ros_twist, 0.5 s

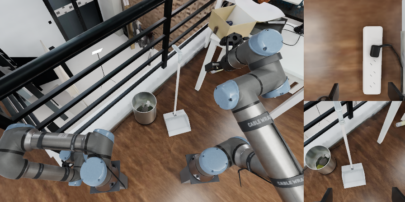R 371 -332 973, 48 3 -87, 2 -100 -2, 87. L 171 578 167, 1 -1 -100, 78 63 0, 75. Camera -123 11 1529, 53 -3 -85, -8 -100 -1

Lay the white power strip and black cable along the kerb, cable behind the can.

finished: true
